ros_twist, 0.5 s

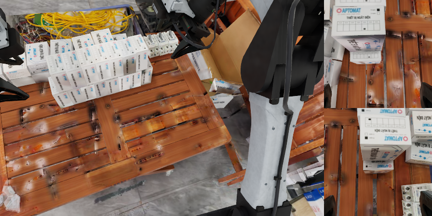R 437 -160 146, -5 58 -81, 98 17 6, 89. L 375 177 150, 7 -58 -81, -99 -14 1, 89. Camera 54 1 568, 42 -21 -88, -24 -96 12

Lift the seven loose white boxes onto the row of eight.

right_twist: {linear: {x: 0.000, y: 0.004, z: 0.000}, angular: {x: 0.00, y: 0.00, z: 0.00}}
right_gripper: {position: 0.090}
left_twist: {linear: {x: -0.001, y: 0.000, z: 0.000}, angular: {x: 0.00, y: 0.00, z: 0.00}}
left_gripper: {position: 0.090}
